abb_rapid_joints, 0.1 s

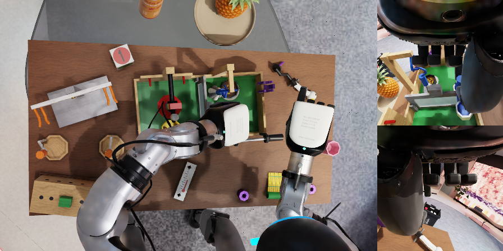R joints -41 -57 38 -16 -92 62 21, 355 -221 285, 59 -44 -68, -78 -8 -63, 34, tips -30 -71 206, -28 -122 215, -11 -72 124, 12 -75 124, 33 -86 130. L joints -91 45 -44 14 48 -41 -22, 274 -7 256, -1 -1 -100, 11 -99 1, 15, tips 3 86 197, 4 119 204, 10 76 122, 32 81 120, 54 87 122. Camera 314 189 1016, -4 -18 -98, 3 -98 18
T_ROB_R: MoveAbsJ [-41.1,-56.5,38.1,-16.3,-92.4,62.5,21.2], vmax, fine, tool0;
T_ROB_R: g_MoveTo 33.8;
T_ROB_R: Set_thumb [-30.1,-70.7,205.9];
T_ROB_R: Set_index [-28.4,-121.6,215.3];
T_ROB_R: Set_middle [-11.0,-71.5,124.2];
T_ROB_R: Set_ring [12.1,-75.4,123.9];
T_ROB_R: Set_little [32.5,-85.6,130.3];
T_ROB_L: MoveAbsJ [-90.8,45.4,-44.2,14.4,48.4,-41.3,-22.2], vmax, fine, tool0;
T_ROB_L: g_MoveTo 14.9;
T_ROB_L: Set_thumb [3.3,85.8,196.7];
T_ROB_L: Set_index [4.1,118.5,204.3];
T_ROB_L: Set_middle [9.9,76.1,121.8];
T_ROB_L: Set_ring [32.2,80.5,120.1];
T_ROB_L: Set_little [53.6,86.6,121.6];

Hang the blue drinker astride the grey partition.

T_ROB_R: g_MoveTo 32.1;
T_ROB_R: Set_thumb [-30.1,-70.4,206.0];
T_ROB_R: Set_index [-28.4,-121.8,215.3];
T_ROB_R: Set_ring [12.1,-75.5,123.8];
T_ROB_L: MoveAbsJ [-90.2,44.4,-45.0,16.2,51.0,-41.3,-19.6], vmax, fine, tool0;
T_ROB_L: g_MoveTo 0.0;
T_ROB_L: Set_thumb [3.3,85.7,196.8];
T_ROB_L: Set_index [4.1,118.2,204.2];
